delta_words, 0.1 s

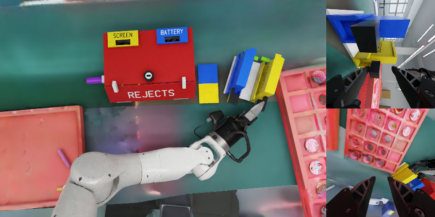R 470 620 141, -9 98 15, -87 0 -49, 32. L 255 789 77, 74 6 67, 2 -100 7, 58. Camera 868, -5 99 9, 100 5 0

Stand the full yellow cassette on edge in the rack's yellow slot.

R right 0 open 1 L left 8 up 1 near 9 tipaway 0 open 1
